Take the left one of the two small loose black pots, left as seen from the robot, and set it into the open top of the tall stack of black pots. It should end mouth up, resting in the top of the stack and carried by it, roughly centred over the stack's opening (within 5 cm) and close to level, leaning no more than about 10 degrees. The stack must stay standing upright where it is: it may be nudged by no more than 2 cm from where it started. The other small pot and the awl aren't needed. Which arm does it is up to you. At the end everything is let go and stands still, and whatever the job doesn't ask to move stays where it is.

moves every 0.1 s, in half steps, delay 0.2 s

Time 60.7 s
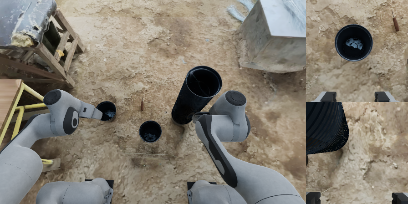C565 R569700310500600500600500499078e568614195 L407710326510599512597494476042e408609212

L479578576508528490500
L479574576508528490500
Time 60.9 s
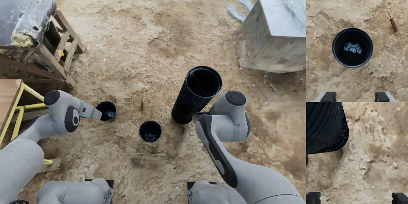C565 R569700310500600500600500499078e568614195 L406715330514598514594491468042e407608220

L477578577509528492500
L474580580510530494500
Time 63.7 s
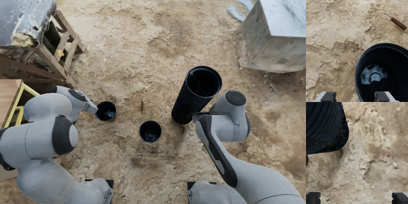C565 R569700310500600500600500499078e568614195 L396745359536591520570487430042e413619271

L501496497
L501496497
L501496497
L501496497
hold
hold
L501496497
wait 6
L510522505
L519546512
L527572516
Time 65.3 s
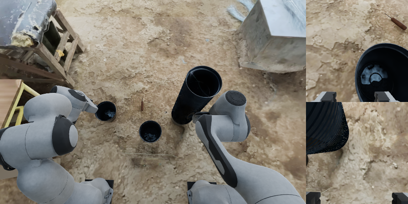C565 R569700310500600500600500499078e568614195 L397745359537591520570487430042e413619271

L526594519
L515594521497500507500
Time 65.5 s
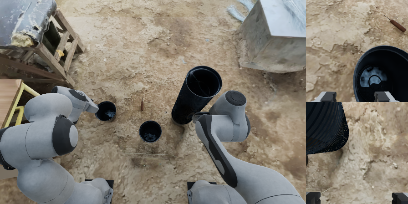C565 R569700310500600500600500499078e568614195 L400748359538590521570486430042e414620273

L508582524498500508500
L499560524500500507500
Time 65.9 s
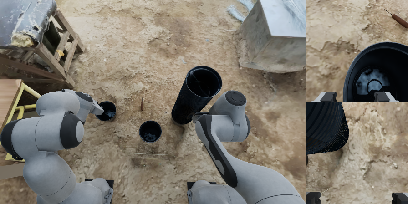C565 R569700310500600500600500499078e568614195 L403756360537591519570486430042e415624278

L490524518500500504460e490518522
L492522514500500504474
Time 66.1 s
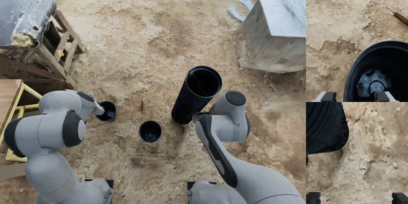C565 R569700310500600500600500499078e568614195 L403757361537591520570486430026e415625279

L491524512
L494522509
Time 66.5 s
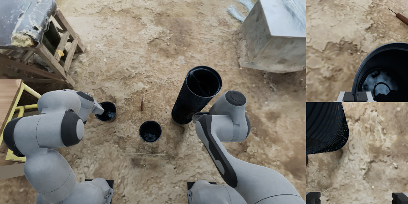C565 R569700310500600500600500499078e568614195 L402757362537590521570487430003e414625280

L500464500
L511420495
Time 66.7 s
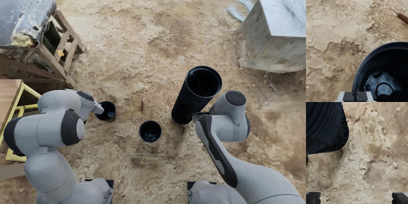C565 R569700310500600500600500499078e568614195 L402757363537591521570488430003e414626280

L521374492
L540340480
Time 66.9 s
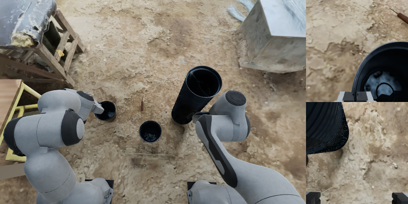C565 R569700310500600500600500499078e568614195 L402756363536591520569488429003e414625279

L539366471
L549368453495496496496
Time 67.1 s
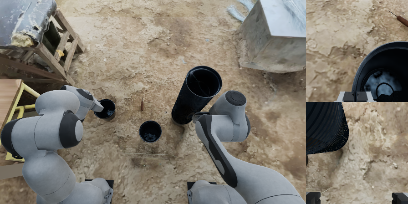C565 R569700310500600500600500499078e568614195 L404744366534592521570491429002e414620273

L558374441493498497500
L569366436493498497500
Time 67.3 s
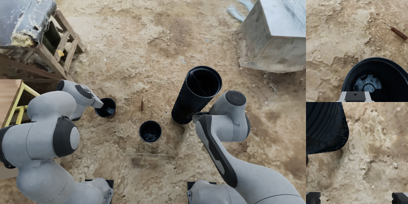C565 R569700310500600500600500499078e568614195 L406737366535591522570491429000e414618268

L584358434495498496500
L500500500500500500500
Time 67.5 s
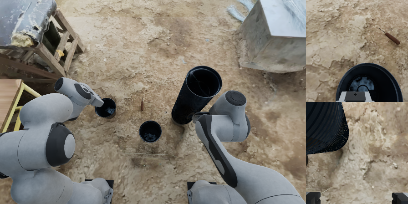C565 R569700310500600500600500499078e568614195 L410729365534591521570490429000e414614261

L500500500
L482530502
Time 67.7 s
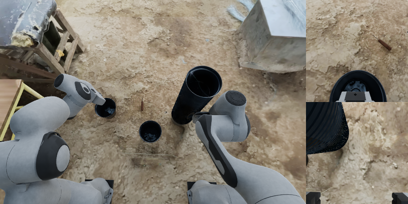C565 R569700310500600500600500499078e568614195 L416720364535591523569491429000e413612256

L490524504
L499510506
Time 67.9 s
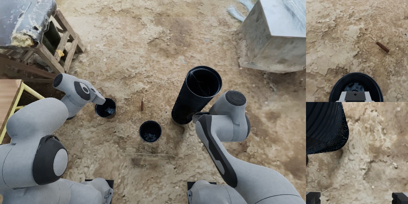C565 R569700310500600500600500499078e568614195 L414723363535591522569490429000e413612256

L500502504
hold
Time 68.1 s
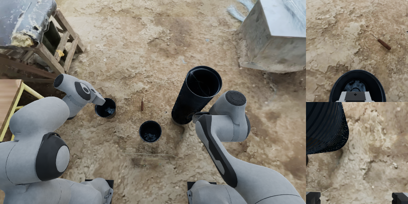C565 R569700310500600500600500499078e568614195 L413724364534592521569490429000e414612257

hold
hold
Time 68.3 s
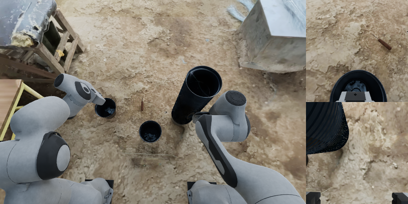C565 R569700310500600500600500499078e568614195 L413724364534592521569490429000e414612257

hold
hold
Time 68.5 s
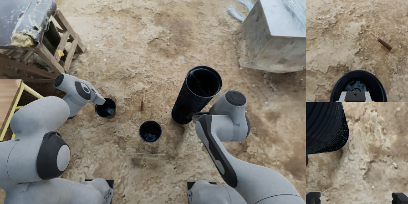C565 R569700310500600500600500499078e568614195 L413724364534592521569491429000e414612257

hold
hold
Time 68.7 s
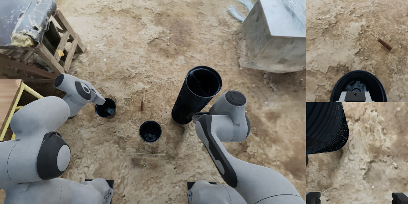C565 R569700310500600500600500499078e568614195 L413724364534592521569491429000e414612257

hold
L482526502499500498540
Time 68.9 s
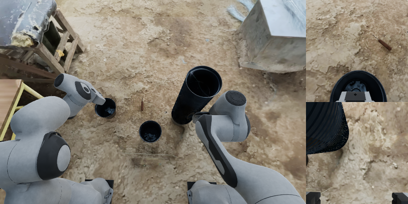C565 R569700310500600500600500499078e568614195 L413724364534591521570490429000e414612258

L464550503499498498540
L463552504497500499533
L453562508497498502512
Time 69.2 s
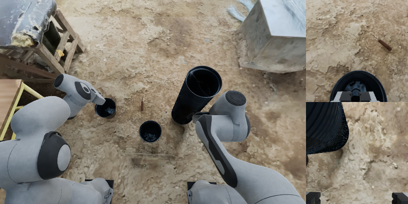C565 R569700310500600500600500499078e568614195 L412726364535591522570490429031e414613259

L450566514
L451562516
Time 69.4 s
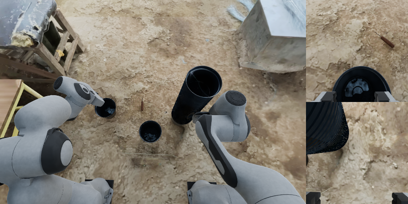C565 R569700310500600500600500499078e568614195 L409731364535591521570489430042e414614262

L449568517497500499500
L448572518
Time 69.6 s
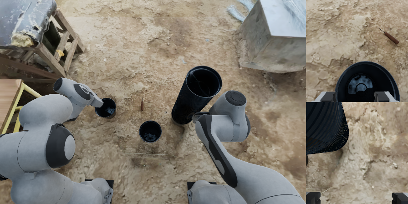C565 R569700310500600500600500499078e568614195 L405736364534592521571490430042e415616266

L452566518496500498500
L468570520
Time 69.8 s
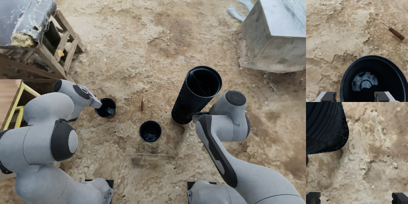C565 R569700310500600500600500499078e568614195 L401741365534592521571490430042e414619270

L485572521
L508574524
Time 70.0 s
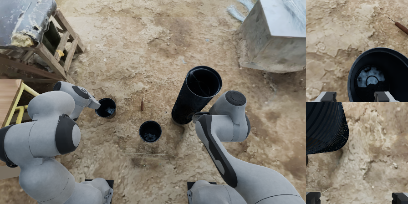C565 R569700310500600500600500499078e568614195 L397747366533592520571489431042e414622276

L522574524
L524560523
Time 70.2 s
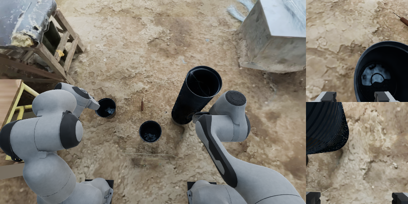C565 R569700310500600500600500499078e568614195 L397751366534592519571489431042e415625279

L520546521
L511526517
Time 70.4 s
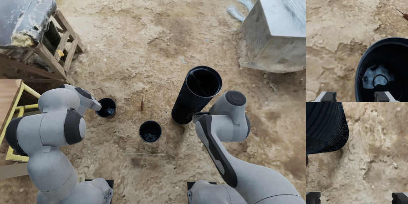C565 R569700310500600500600500499078e568614195 L399757367534592519571488430042e415628283

L506510513
L502500511e476502503
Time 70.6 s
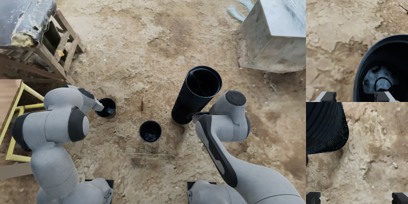C565 R569700310500600500600500499078e568614195 L400760368534592518571488430042e416630285

L501496509e474498500
L501496506502498496460
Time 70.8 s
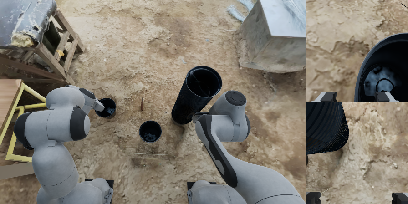C565 R569700310500600500600500499078e568614195 L400761368533592518571488430042e415630286

L500494504502500496460
L502494503501500497473
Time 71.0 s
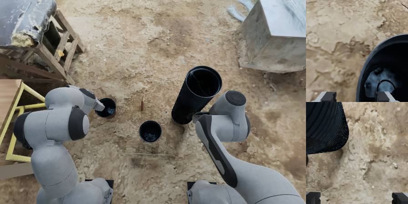C565 R569700310500600500600500499078e568614195 L400761369534592519571488431026e414631286

L501494502499502498495
L503494501
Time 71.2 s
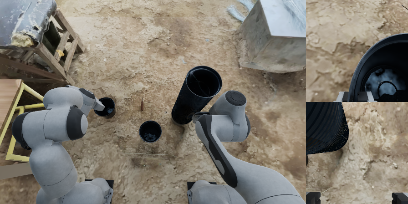C565 R569700310500600500600500499078e568614195 L400761369535592520572488431004e413631286

L502494499
L502496496
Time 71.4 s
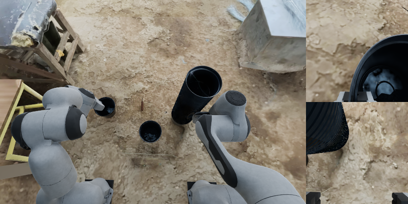C565 R569700310500600500600500499078e568614195 L400761370535591520571488431004e413631286

L502468496
L502440496
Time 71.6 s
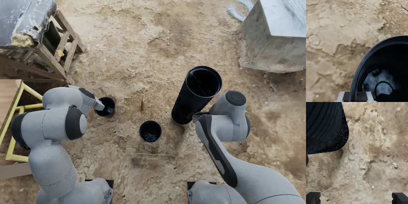C565 R569700310500600500600500499078e568614195 L400761370535592520571488430004e413631286

L514396492
L523360484
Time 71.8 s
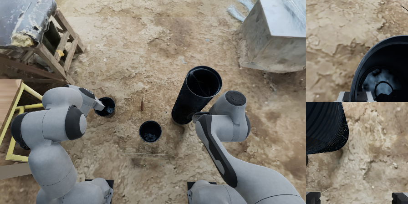C565 R569700310500600500600500499078e568614195 L400759370534592519570489429004e413630285

L542342469
L557338455
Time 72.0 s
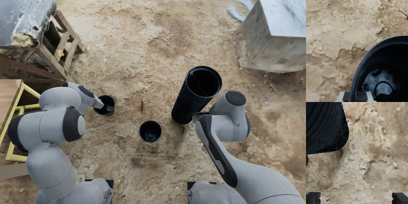C565 R569700310500600500600500499078e568614195 L401751372534592520570489429004e413626281

L573346443498496497496
L581356438498496497496
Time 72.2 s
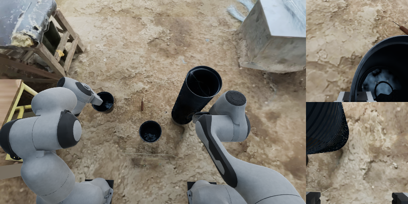C565 R569700310500600500600500499078e568614195 L405736372534592520570490429004e413619271

L588366434495496496496
L590372433495496496496
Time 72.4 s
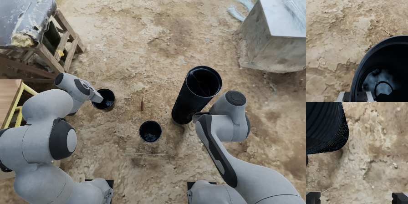C565 R569700310500600500600500499078e568614195 L411725370534592521570490429004e414615262

L593378433495498496496
L596382434497498495496
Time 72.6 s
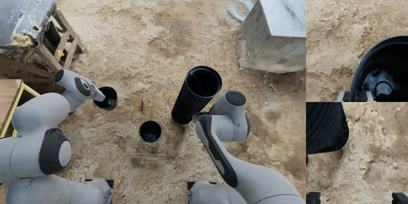C565 R569700310500600500600500499078e568614195 L416717367534592520570490429004e413612256

L600384433497498495496
L600386433495498496496
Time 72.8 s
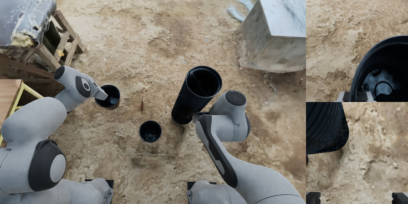C565 R569700310500600500600500499078e568614195 L423708365534592520570490429004e413610248

L600388433495498496496
L598388435496496498496
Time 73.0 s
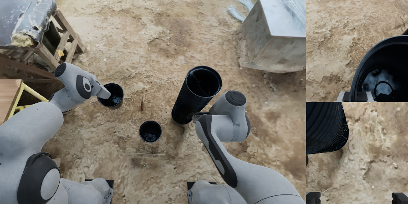C565 R569700310500600500600500499078e568614195 L430699361534592520570490429004e412608241

L598390437
L597388440
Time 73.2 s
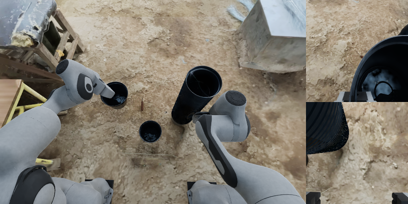C565 R569700310500600500600500499078e568614195 L438690358534592520570490429004e411608235

L596388443
L597386447
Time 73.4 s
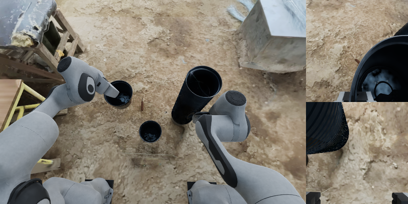C565 R569700310500600500600500499078e568614195 L447679353534592521570490429004e411607228

L596386450493500497496
L595386453
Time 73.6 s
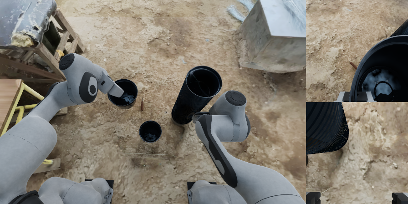C565 R569700310500600500600500499078e568614195 L455670350535591521570490429004e411607224

L595386453
L595386456
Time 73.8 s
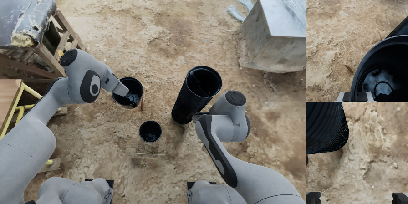C565 R569700310500600500600500499078e568614195 L460664348535591521569489429004e411608222

L596386454
L596386454
